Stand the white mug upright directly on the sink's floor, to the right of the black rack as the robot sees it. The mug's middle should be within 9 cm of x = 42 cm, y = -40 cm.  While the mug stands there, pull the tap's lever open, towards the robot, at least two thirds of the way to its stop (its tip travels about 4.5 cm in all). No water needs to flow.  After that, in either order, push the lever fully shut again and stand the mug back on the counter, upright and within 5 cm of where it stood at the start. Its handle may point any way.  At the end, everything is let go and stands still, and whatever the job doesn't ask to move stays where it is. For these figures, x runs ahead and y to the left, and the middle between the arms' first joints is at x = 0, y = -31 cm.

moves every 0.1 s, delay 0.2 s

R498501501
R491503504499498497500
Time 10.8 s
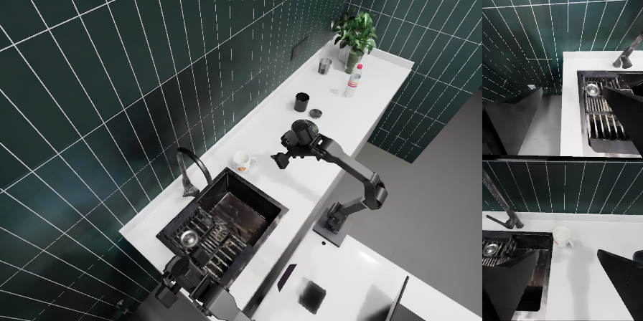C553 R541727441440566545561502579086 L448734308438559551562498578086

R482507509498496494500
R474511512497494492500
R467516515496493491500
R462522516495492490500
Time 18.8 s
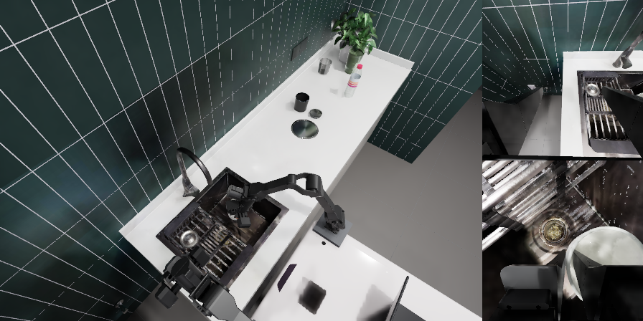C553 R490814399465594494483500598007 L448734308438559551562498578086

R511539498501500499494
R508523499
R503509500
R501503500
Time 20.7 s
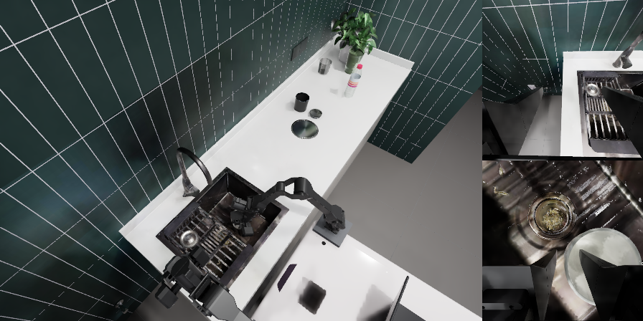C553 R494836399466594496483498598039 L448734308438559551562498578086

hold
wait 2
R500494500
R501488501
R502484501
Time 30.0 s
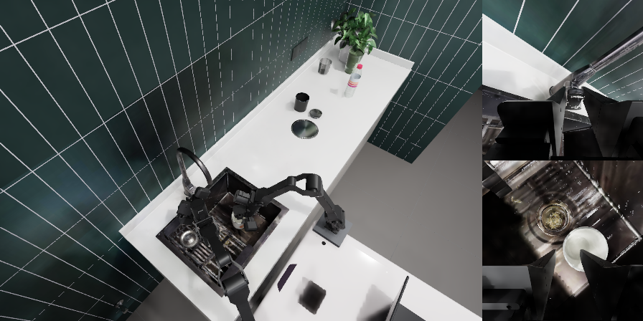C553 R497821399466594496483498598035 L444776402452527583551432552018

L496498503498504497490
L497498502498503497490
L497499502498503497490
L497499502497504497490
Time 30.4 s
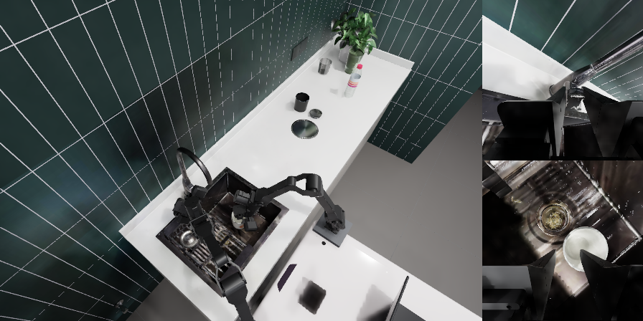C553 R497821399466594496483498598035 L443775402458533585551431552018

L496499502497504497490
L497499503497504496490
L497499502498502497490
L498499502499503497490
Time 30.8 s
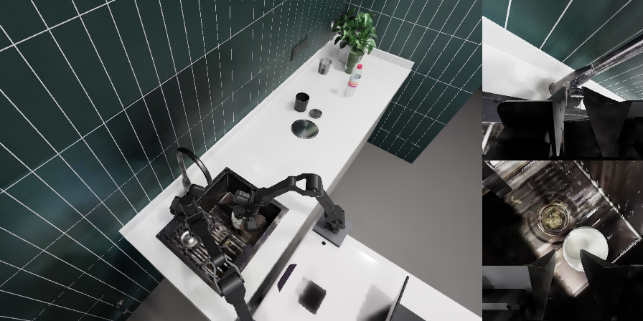C553 R497821399466594496483498598035 L442775402464538585551431552018

L497499502498504497490
L498499502499502498490
L499500501500500499540
L499501501500500500540
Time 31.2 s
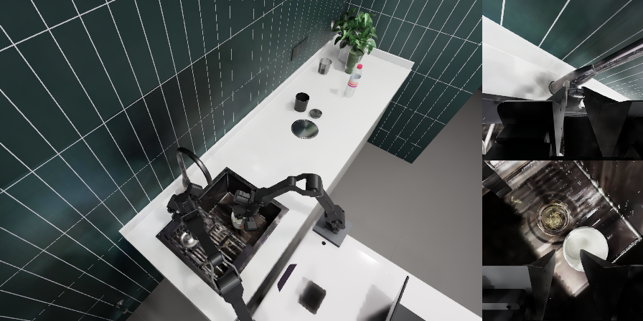C553 R497821399466594496483498598035 L441775403469542586550431552018

L498499501500500500538
L499500500500500500516
hold
hold
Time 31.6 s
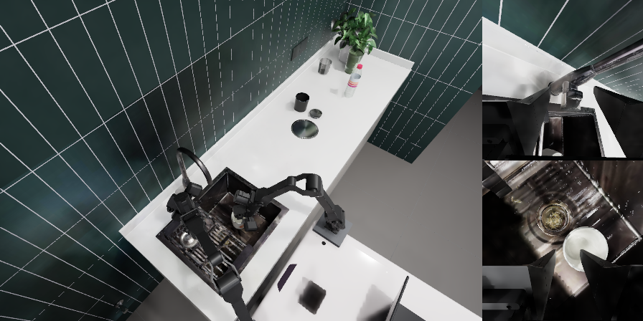C553 R497821399466594496483498598035 L441774403470542586550431552061

hold
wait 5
L499498495
L497488481
L497480464500499500500
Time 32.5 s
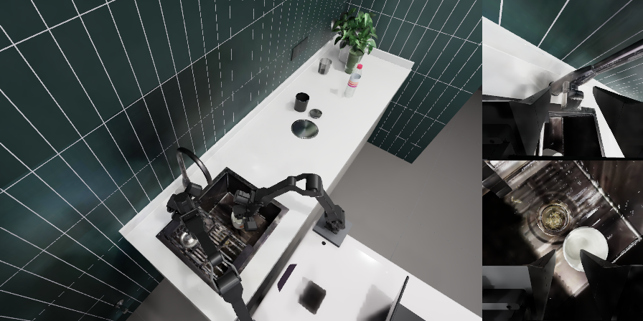C553 R497821399466594496483498598035 L441775403470542586550431552060

L498473450
L502474441501499501500
L507477439
L510482443
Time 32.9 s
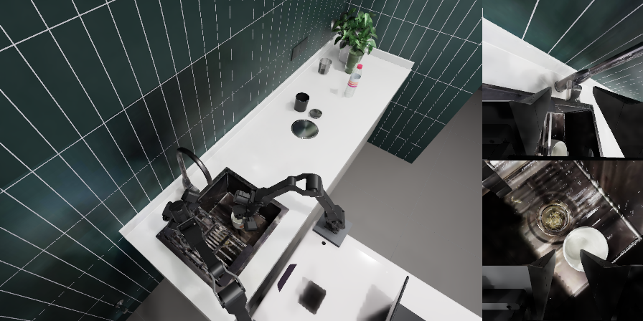C553 R497821399466594496483498598035 L441765384468541585550430552060

L511488454501500501500
L508494471
L504499488
L501499498
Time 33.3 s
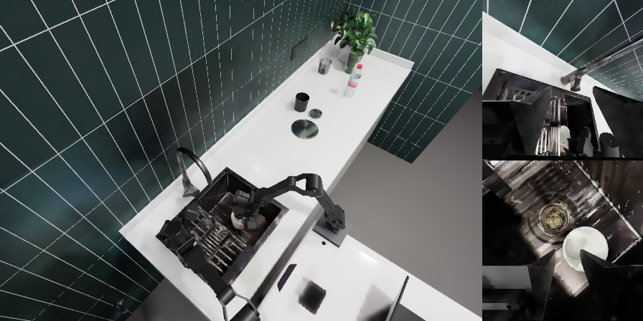C553 R497821399466594496483498598035 L444759367467540586550430551060

hold
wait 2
R499507499
R497512497
R497515497
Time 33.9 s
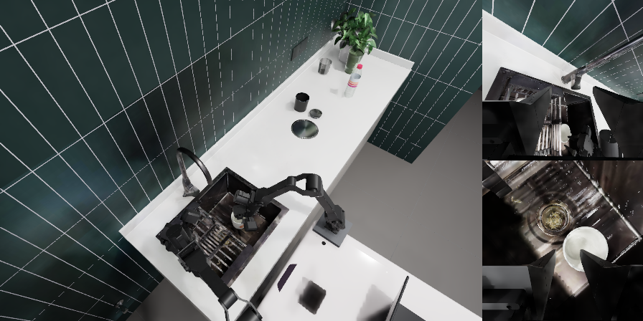C553 R497822399466594496483498598035 L444759365467539586550430551060

R497510497
R497510498500500500495
R496512499500500500495
R497515499
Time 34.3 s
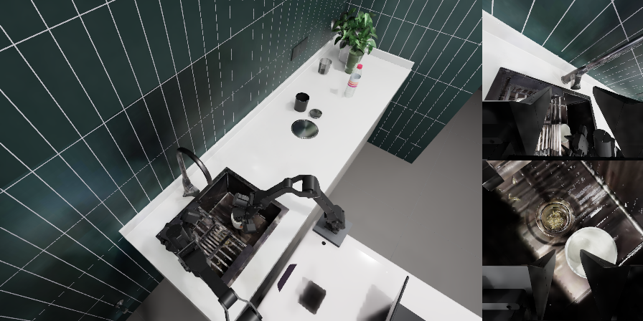C553 R496826398466594496482498598034 L444759366467539586550430551060

R497511499
R498511499
R498511499
R497511500
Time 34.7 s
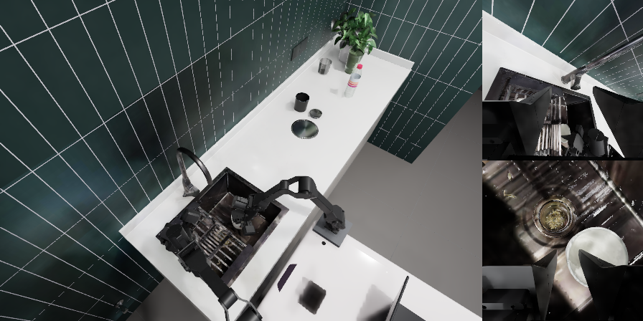C553 R495831398466594496482498598031 L444759366467539586550430551060

R498507499
R498507500
R498508499
R498507499
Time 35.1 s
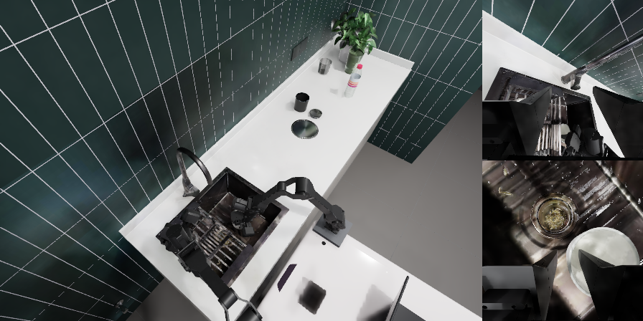C553 R494835398466594496482498598030 L444759366467539586550430551060

R499503500500500500470
R499500500500500501470
R500500500500500500485
R501501500500500500494
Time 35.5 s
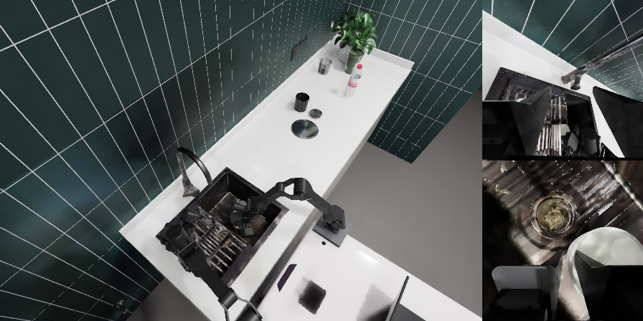C553 R494837397466594496482498598011 L444759366467539586550430551060

R500500500500500500494
R500500500500500500494
R500494500
R500488500
R500488500
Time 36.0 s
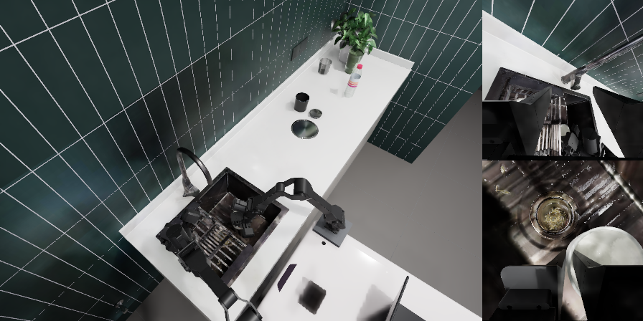C553 R494837397466594496482498598007 L444759366467539586550430551060

R498486500
R499485500
R498486500
R499492501
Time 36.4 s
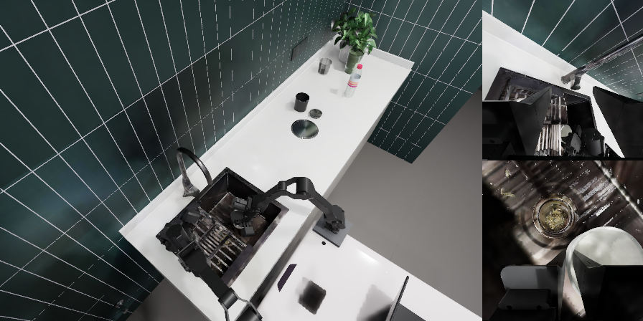C553 R495833397467594496482498598007 L444759366467539586550430551060

R498496500
R498497500
R499498500
hold
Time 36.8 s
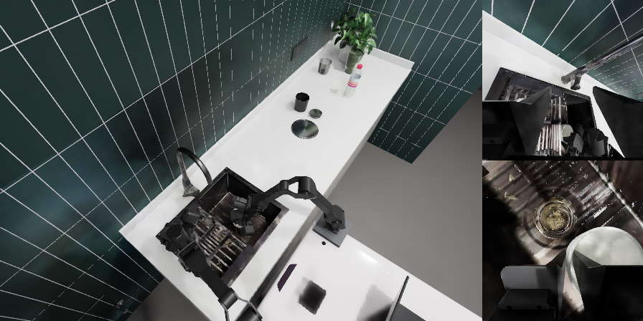C553 R494830397467594496482498598007 L444759366467539586550430551060

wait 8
R498496500
R495486502
R491470502
R489456503499501501494
R489444502
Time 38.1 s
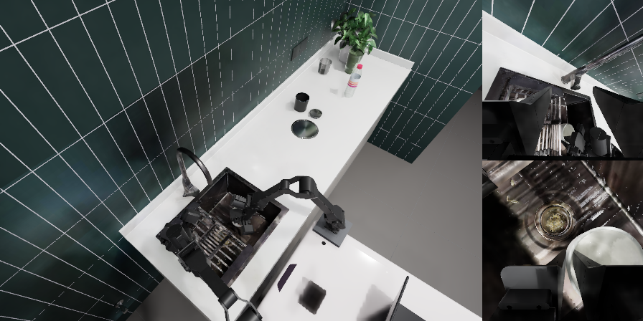C553 R493826398467594496482498598007 L444759366467539586550430551060

R493436502498500502494
R498431502
R503432501
R508437500499500501494
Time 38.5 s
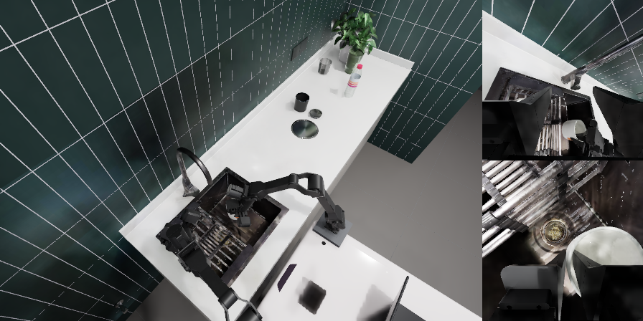C553 R489804399465593494483500599007 L444759366467539586550430551060

R511445499
R510458500
R507475500499500500494
R503490499
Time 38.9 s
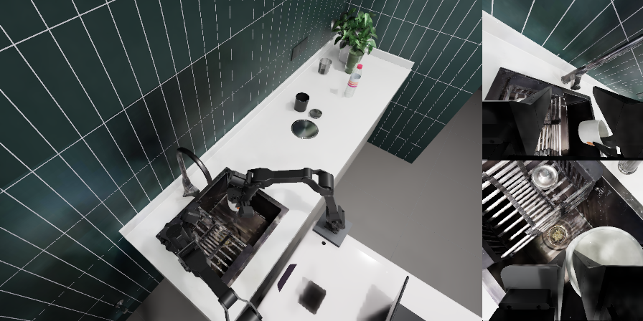C553 R492780399464593493483501599007 L444759366467539586550430551060

R501498499
hold
hold
hold
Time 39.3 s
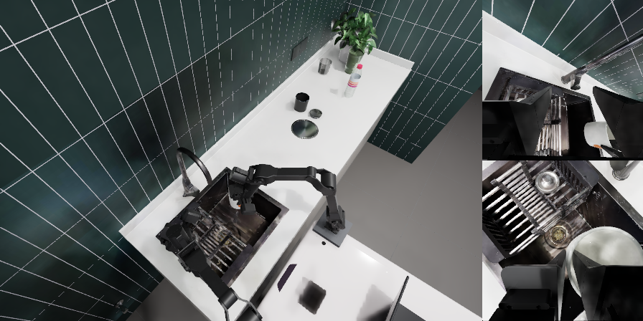C553 R493775399464593492483502599007 L444759366467539586550430551060

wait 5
R497501512500503500494
R489501544500511500494
R485502583500520500494
R490505612500527500494
R502508619500529500494
R512509605500525500494
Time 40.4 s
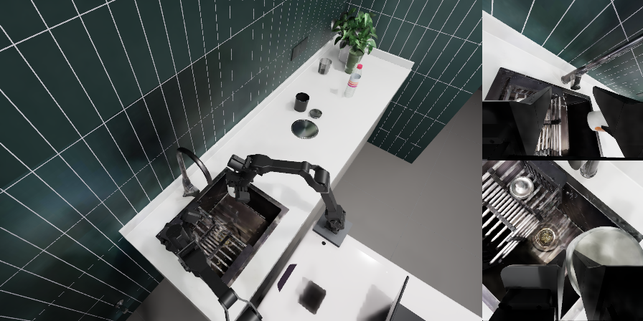C553 R490776421462593499501502600007 L444759366467539586550430551060

R513508569500516500494
R506504528500506500494
R500501503
R499499498
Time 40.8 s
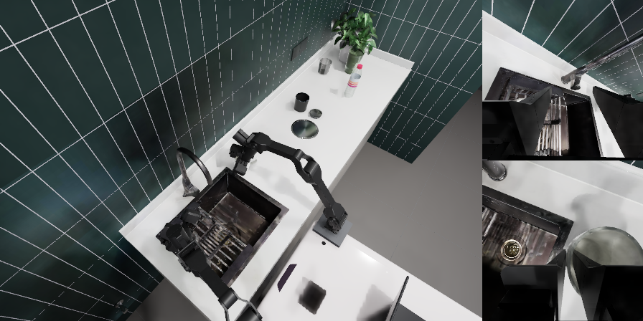C553 R495780458464593510531501595007 L444759366467539586550430551060

hold
hold
hold
hold
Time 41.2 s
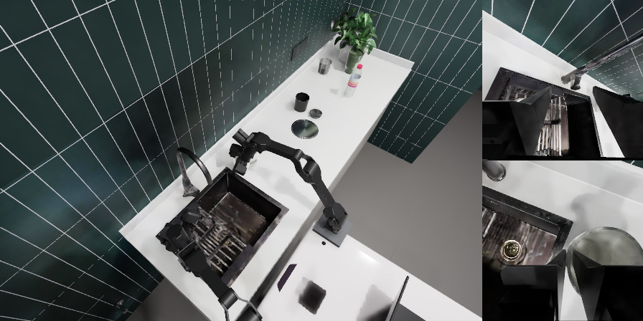C553 R495780458464593510531501595007 L444759366467539586550430551060

R499503500
R500505500
R501506500
R500507500
R500505500
R500504501
R500503500500501500530
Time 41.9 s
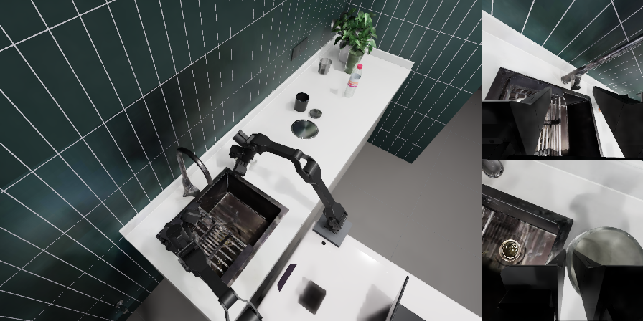C553 R495782458464593510531501595007 L444759366467539586550430551060

R500501500500500500530
R500501500500500500526
hold
R501503500
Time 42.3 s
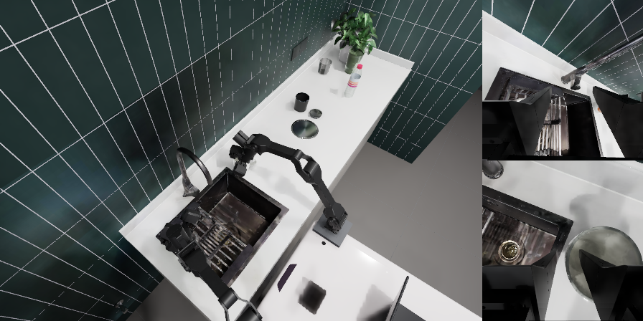C553 R494782458464593511531501595035 L444759366467539586550430551060

R501502500
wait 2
R501494499
R502489499
R503485500
